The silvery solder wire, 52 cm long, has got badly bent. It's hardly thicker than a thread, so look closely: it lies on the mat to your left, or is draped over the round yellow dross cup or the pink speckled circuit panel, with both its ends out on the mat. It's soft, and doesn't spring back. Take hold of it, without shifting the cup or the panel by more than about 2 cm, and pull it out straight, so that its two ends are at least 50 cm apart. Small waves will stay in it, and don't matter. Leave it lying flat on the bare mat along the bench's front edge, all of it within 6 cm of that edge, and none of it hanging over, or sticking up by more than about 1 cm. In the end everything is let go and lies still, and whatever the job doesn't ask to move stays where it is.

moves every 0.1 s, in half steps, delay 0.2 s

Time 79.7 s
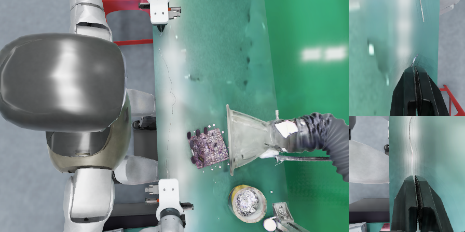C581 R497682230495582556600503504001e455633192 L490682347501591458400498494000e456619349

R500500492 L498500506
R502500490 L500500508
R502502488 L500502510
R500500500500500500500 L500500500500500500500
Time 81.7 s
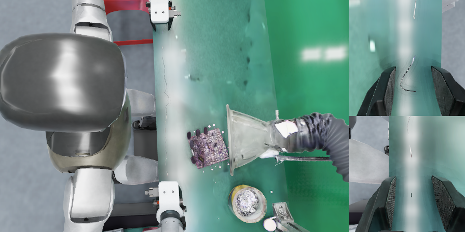C581 R496683230495581558600503505038e455633192 L491683348501591458400499495036e457621348

R502432488 L502434510
R502418482 L512418514496500494500
R504442486e498458484 L516442508496498494500
R504470496e500472490 L516468502496498492500e510476500
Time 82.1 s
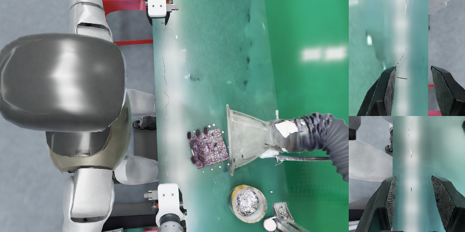C581 R496676228494582557600503506038e455630190 L488676350498591459400496496036e456616349

R504490502 L510490498498498494500e508488500
R502494502 L504496500
R502496500
R502496500 L504498498
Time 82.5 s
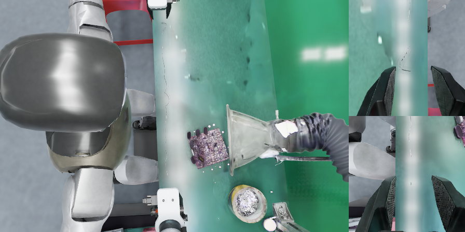C581 R496671227494581558600503506038e455625189 L490671351500591458400498496036e457611349

L504498500
hold
hold
hold
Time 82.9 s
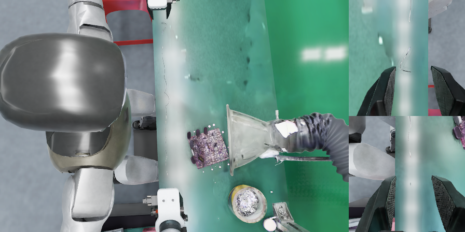C581 R497670227495581558600503506038e455625189 L490671351501590457400499495036e457611349

hold
hold
hold
hold
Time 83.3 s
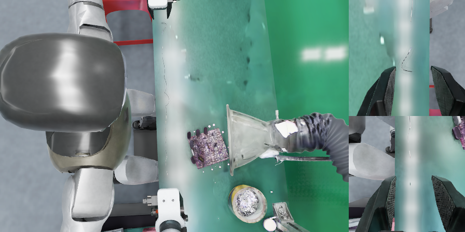C581 R497670227495581558600503506038e455625189 L490670351501590457400499495036e457611349

hold
hold
hold
hold
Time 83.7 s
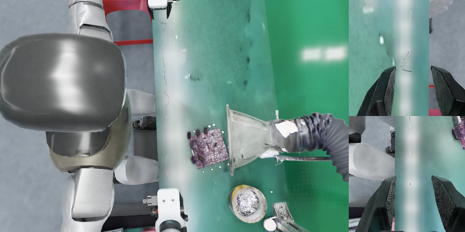C581 R497670227495581558600503506038e455625189 L490671351501590457400499495036e457611349

hold
hold
hold
hold
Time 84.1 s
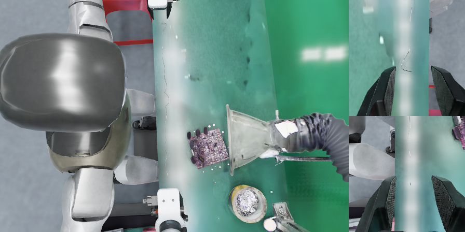C581 R497670227495581558600503506038e455625189 L490671351501590457400499495036e457611349

done
